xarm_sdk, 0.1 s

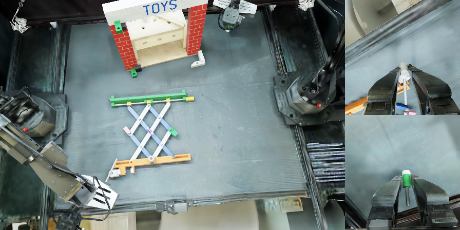R 312 -246 42, -18 5 -98, 40 92 -3, 12. L -252 233 64, -1 2 -100, 45 89 1, 10. Camera -290 14 818, 32 -2 -95, -8 -100 -1
right.set_servo_cartesian([311.9, -246.1, 41.6, -178.3, -10.4, 156.3])
right.set_gripper_position(175)
left.set_servo_cartesian([-252.5, 233.1, 64.2, 179.2, -1.3, 153.4])
left.set_gripper_position(145)

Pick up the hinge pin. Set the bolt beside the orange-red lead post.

right.set_servo_cartesian([303.2, -244.7, 43.0, -178.7, -18.1, 156.5])
right.set_gripper_position(73)
left.set_servo_cartesian([-258.8, 198.6, 75.1, 179.7, -1.8, 147.1])
left.set_gripper_position(6)
